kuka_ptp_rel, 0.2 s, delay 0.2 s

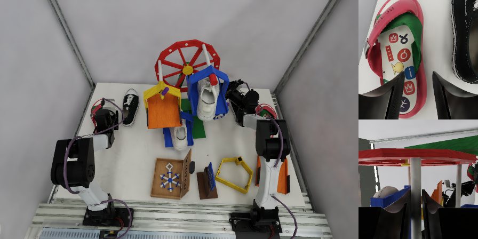R joints 3 131 84 64 -47 115, 553 -129 244, 61 77 20, -4 29 -96, 14. L joints 6 98 43 27 -10 9, 439 392 69, 85 27 -46, 19 -96 -20, 40. Camera -127 33 931, 57 0 -82, 3 -100 3

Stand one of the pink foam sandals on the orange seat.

R: GRIP(0.0)
L: PTP_REL {A1 0.34, A2 1.44, A3 1.29, A4 0.34, A5 0.65, A6 0.29}
